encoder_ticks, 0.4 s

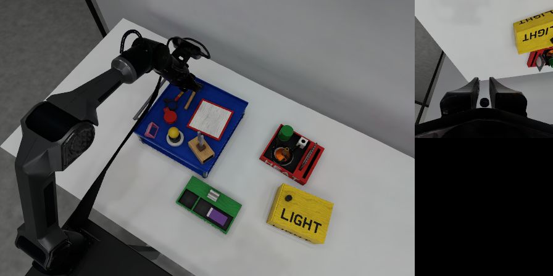R joints -20 63 -51 2 52 -3, 262 -363 304, 54 -11 -83, 22 98 2, 15. L joints 0 128 -107 -7 51 14, 536 290 169, 40 -10 -91, 17 99 -4, 25. Camera 167 1 835, 34 20 -92, 52 -86 0
1818,2762,1463,2069,2635,2016,15,2047,3505,834,1969,2624,2203,25

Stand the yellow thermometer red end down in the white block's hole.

1818,2762,1463,2069,2635,2016,14,2062,3547,787,2009,2653,2154,26
